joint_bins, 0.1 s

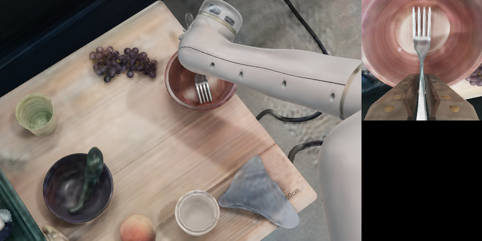R joints -20 57 38 66 -47 55 -131, 667 -344 75, 29 -12 -95, 39 92 1, 7. Camera 242 24 1248, 26 -20 -94, -61 -80 0

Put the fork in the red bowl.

128 128 128 128 128 128 128 33
